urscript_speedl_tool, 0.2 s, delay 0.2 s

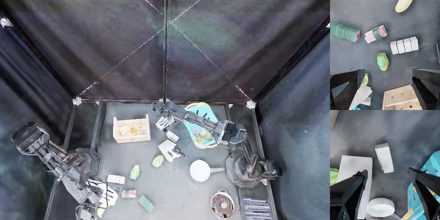R 46 1029 383, 7 100 -7, 74 0 67, 64. L -226 932 54, 17 98 14, -91 11 40, 64. Camera 1142, 1 90 43, 100 -2 0

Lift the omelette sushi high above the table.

speedl(in_tool([0.005, 0.004, 0.049, -0.02, -0.04, 0.04]), a=5) # right
rq_move(0) # right
speedl(in_tool([0.008, -0.003, -0.005, -0.10, -0.02, 0.18]), a=5) # left
rq_move(0) # left
